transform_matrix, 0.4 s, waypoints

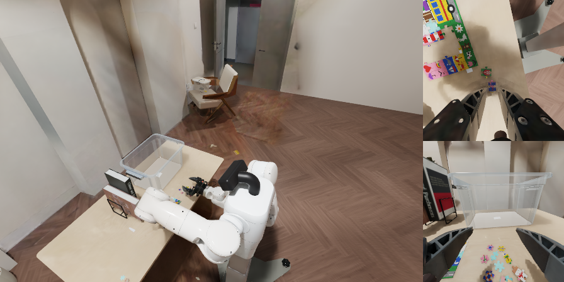R 482 -174 100, 100 3 -9, 3 -100 -4, 86. L 437 115 18, -2 0 -100, -98 19 2, 18. Camera -158 501 1169, 43 -67 -61, -84 -54 0
right matrix: 0.093 0.031 0.995 0.482 -0.033 -0.999 0.034 -0.174 0.995 -0.036 -0.092 0.100; gripper: 0.086
left matrix: -0.191 -0.981 -0.022 0.437 -0.982 0.191 0.000 0.115 0.004 0.021 -1.000 0.018; gripper: 0.018

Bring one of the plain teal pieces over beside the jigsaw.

left matrix: -0.426 -0.905 0.002 0.432 -0.905 0.426 -0.006 0.270 0.005 -0.005 -1.000 0.042; gripper: 0.029
